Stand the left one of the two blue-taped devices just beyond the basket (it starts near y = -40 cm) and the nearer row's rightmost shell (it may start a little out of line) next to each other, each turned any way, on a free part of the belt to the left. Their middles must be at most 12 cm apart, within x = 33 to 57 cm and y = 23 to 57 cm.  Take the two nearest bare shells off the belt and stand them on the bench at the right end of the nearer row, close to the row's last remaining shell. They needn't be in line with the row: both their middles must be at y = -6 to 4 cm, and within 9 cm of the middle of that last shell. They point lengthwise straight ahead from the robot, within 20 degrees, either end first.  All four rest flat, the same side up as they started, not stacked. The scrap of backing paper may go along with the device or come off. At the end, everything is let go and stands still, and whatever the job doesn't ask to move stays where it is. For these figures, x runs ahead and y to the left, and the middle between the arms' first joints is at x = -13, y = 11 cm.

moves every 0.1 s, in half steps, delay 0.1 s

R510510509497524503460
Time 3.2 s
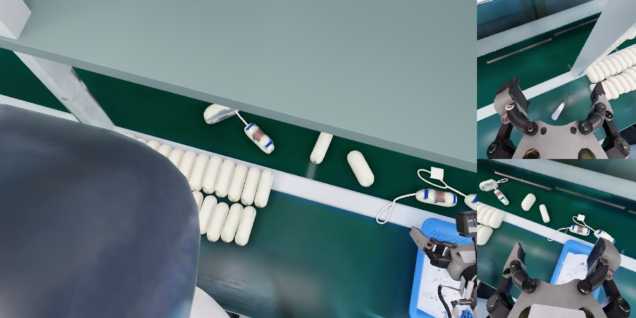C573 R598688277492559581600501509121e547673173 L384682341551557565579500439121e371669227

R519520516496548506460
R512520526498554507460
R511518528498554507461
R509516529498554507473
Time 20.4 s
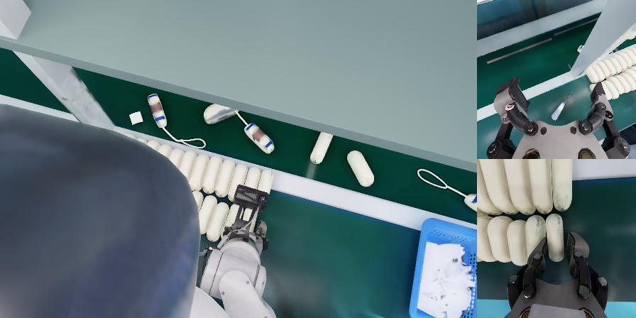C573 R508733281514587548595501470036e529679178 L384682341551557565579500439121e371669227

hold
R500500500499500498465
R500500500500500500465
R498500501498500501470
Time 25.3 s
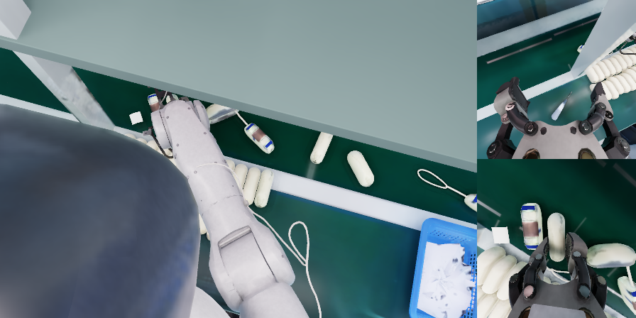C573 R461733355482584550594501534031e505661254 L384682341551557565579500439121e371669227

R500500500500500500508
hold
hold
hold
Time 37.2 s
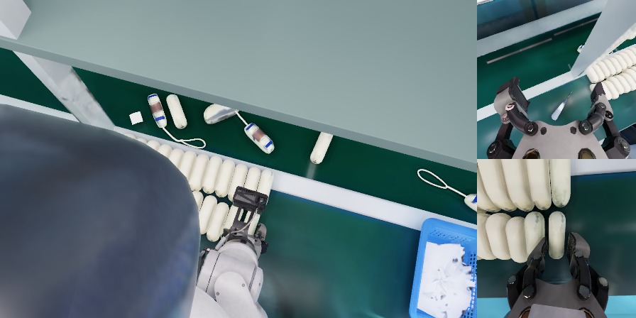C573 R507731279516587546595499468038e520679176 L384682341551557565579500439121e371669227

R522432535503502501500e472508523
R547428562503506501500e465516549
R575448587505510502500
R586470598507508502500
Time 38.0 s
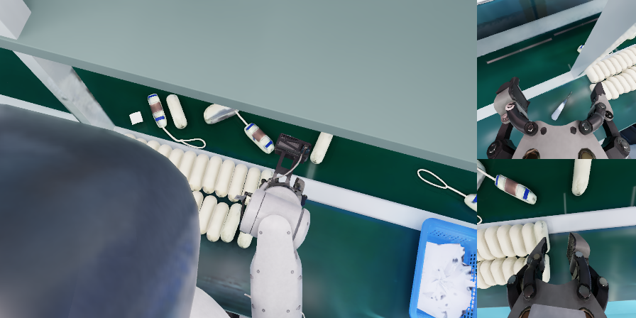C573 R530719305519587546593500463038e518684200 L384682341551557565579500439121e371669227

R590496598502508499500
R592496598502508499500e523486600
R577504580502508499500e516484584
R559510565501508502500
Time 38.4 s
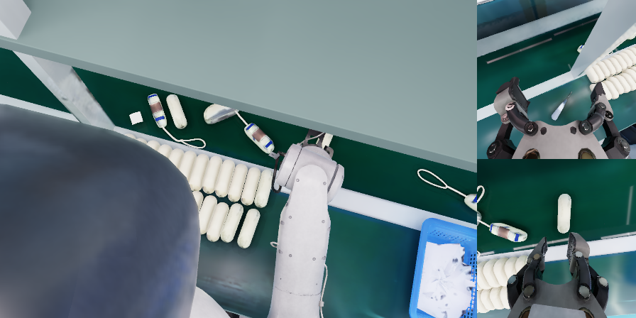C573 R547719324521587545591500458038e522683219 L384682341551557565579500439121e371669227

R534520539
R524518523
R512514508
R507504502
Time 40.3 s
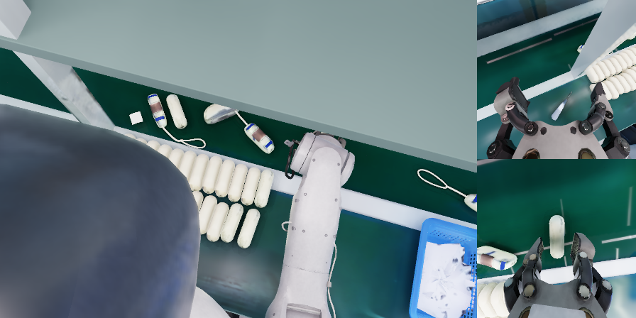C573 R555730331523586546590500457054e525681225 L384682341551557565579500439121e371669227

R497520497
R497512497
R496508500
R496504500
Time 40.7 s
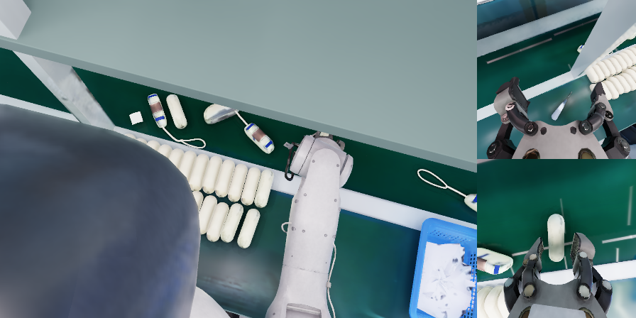C573 R555733331523586546590499457054e525681225 L384682341551557565579500439121e371669227

R496504500
R496502500
R496502500
hold
hold
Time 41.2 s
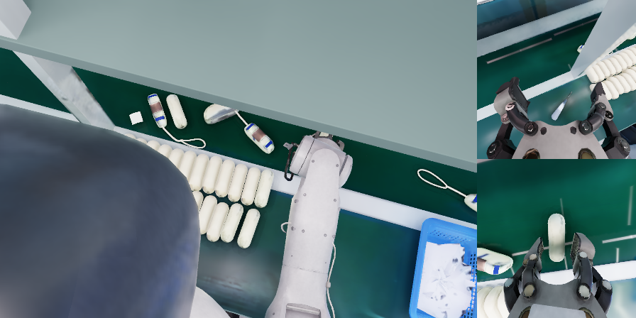C573 R554733331522586545590500457054e524681225 L384682341551557565579500439121e371669227

R500500500501500502460
R500500500501500502460
R500500500500500500460
R500500500500500500471
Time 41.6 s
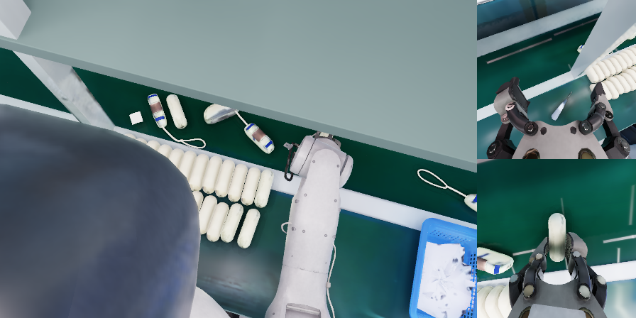C573 R554733331522586546590500457030e524681225 L384682341551557565579500439121e371669227

R500500500500500500472
R500500500500500500472
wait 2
R500488500
R500476500
R501454502
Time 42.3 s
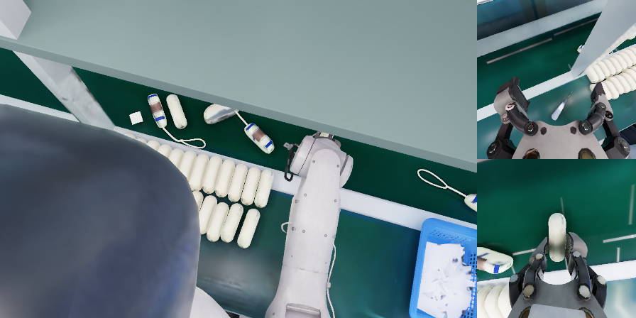C573 R554733330521587545590500456030e524681225 L384682341551557565579500439121e371669227

R502436506
R489416487504498499490
R473406463504496499490
R449434432504494499490
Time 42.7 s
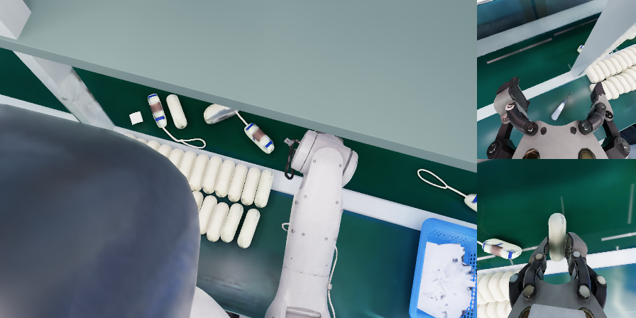C573 R552721328521587544590500457030e524681223 L384682341551557565579500439121e371669227

R436468411502492499490
R426492395500492500490
R427494397500492500490e441502394
R425498396500492500490e435492390
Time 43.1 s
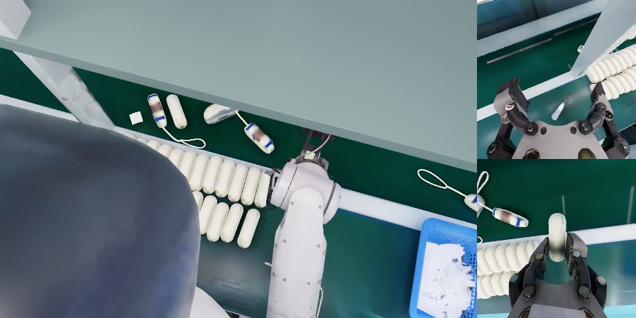C573 R540715310520587546592499462030e518684207 L384682341551557565579500439121e371669227

R420496395501494504490
R422498395501494504490
R424500394501494502490
R439512412498492501490e461454395
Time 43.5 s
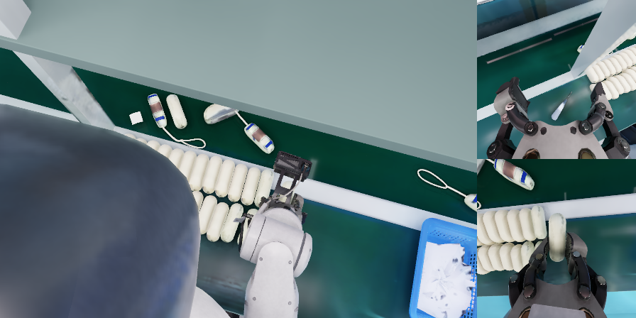C573 R525715290517587547594500465030e509680185 L384682341551557565579500439121e371669227

R452520430498492501490e465456417
R471522457
R482522475
R495510491
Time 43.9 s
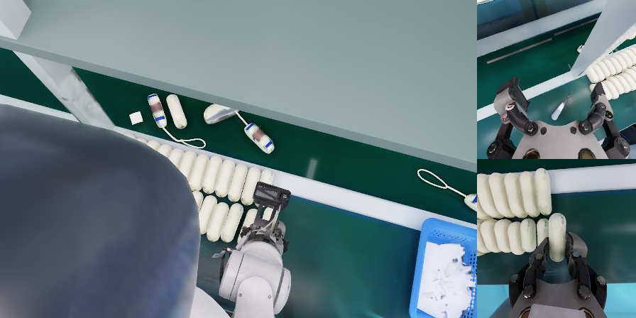C573 R517720278515587547595500469030e504673171 L384682341551557565579500439121e371669227

R496506495
hold
hold
R499522498
R501542497
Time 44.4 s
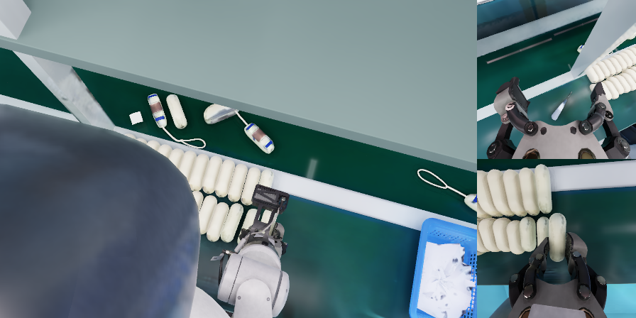C573 R516721278515587548595501469030e504673169 L384682341551557565579500439121e371669227

R504548494
R505544496
R504534499
R504528499
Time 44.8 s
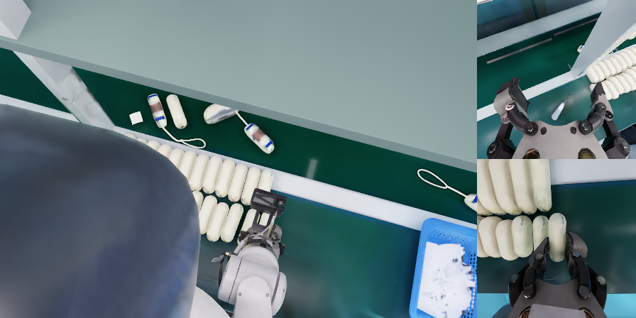C573 R516729278515587547595501469030e505673169 L384682341551557565579500439121e371669227

R504518500
R504512500
R504506500
R504502500
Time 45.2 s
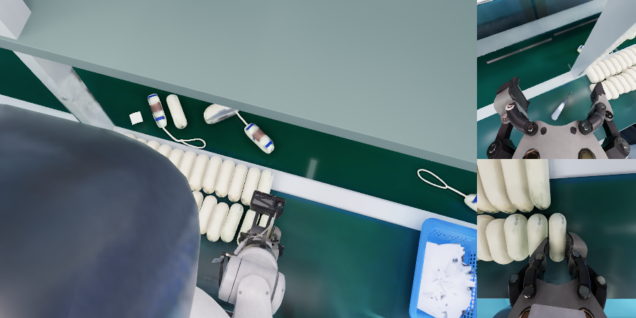C573 R516733277515587547595501469030e505673169 L384682341551557565579500439121e371669227

R504500500
R504500500
R504500500
hold
R501500502502502499514
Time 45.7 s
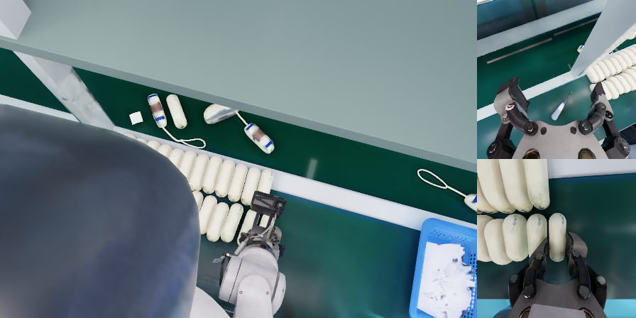C573 R516733277515587547595500469030e505673169 L384682341551557565579500439121e371669227

R501500502502502499510
R499500498500500500508
hold
hold
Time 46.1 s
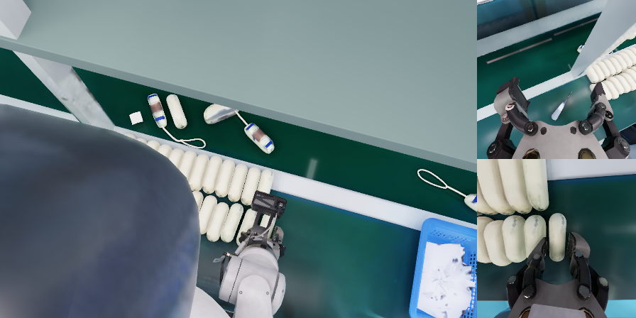C573 R517733278515587548595500469039e505673169 L384682341551557565579500439121e371669227

hold
R498488501
R500476500
R500456504
R500444506
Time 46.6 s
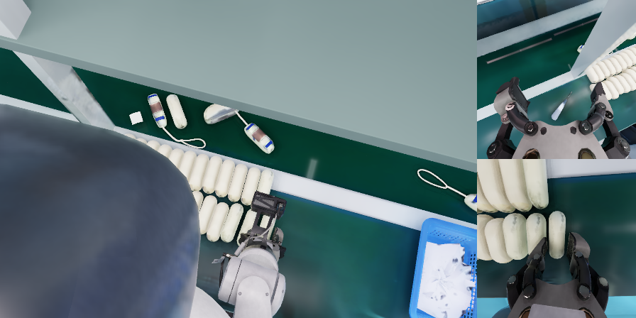C573 R517731277516587546595500469039e505672169 L384682341551557565579500439121e371669227

R516424509504496500500
R535408513508492499500
R574418519512488498500
R598438521514484497500
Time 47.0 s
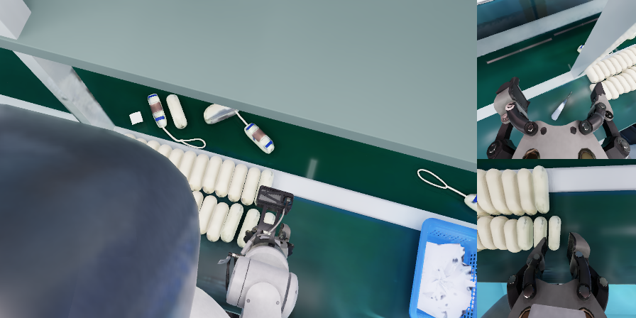C573 R520718278512587549596501474039e507673169 L384682341551557565579500439121e371669227

R618454520514486492500e552516508
R618460520512486493500e555514511
R596468515511488494500
R575472512508492493500
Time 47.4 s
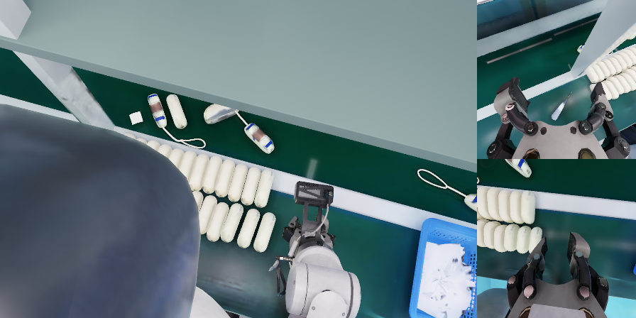C573 R539710281506582556599502486039e516676170 L384682341551557565579500439121e371669227

R539484507505496496500
R518494502
hold
hold
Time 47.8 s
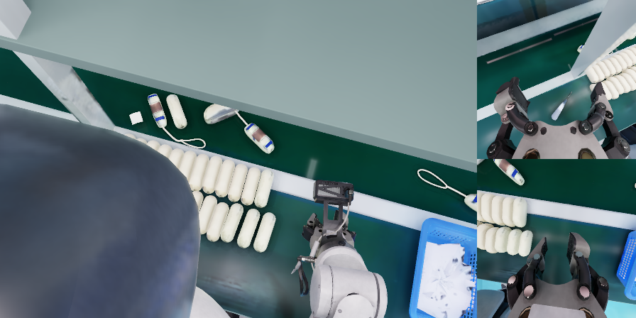C573 R546708282507581559599500488039e521677171 L384682341551557565579500439121e371669227

hold
hold
hold
hold
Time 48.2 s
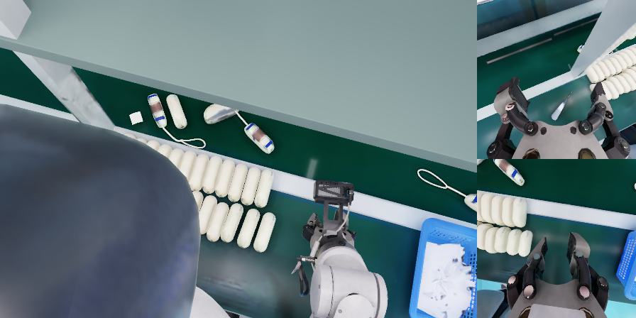C573 R546707282507581559599500488039e521677171 L384682341551557565579500439121e371669227

hold
hold
hold
hold
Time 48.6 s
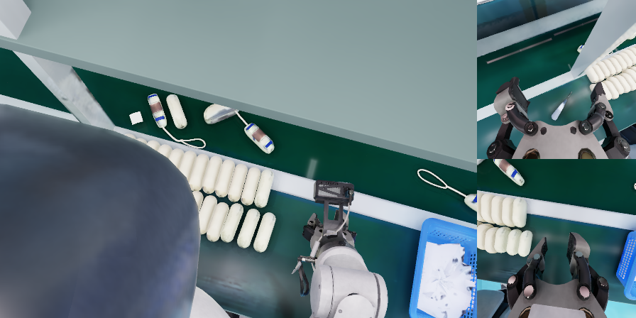C573 R546707282507581559599500488039e521677171 L384682341551557565579500439121e371669227

hold
hold
hold
hold
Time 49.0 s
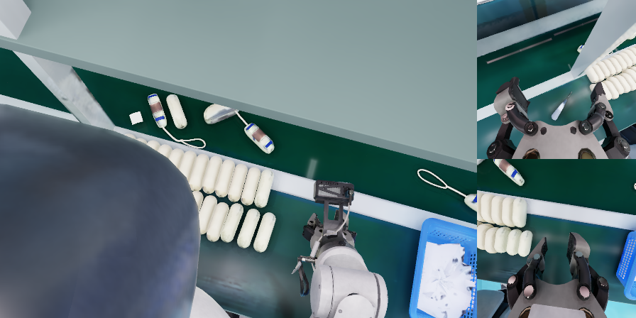C573 R546707282507580559599500488039e521677171 L384682341551557565579500439121e371669227

done
